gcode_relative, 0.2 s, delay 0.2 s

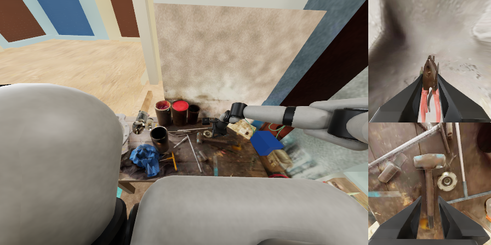R 481 -134 75, 3 19 -98, 99 -14 0, 36. L 448 505 89, 21 4 -98, 9 -100 -2, 30. Base. Camera 65 62 614, 69 -1 -73, 1 -100 3

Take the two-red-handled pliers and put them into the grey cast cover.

T2 G91 G1 X-0.3 Y0.4 Z0.4 A0.0 B0.0 C0.0 S44.3
